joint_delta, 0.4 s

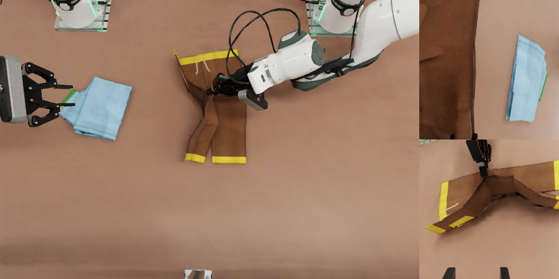R joints 21 19 -21 -83 42 78 -90, 552 -313 388, -36 58 -73, 92 11 -36, 39. L joints 28 54 -65 -136 21 187 -39, 407 26 140, 4 -80 -60, 2 -60 80, 12. Camera 873 28 1040, -32 -1 -95, -2 100 0

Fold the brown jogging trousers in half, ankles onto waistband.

R500500500500500500500499 L669589478395576508578489
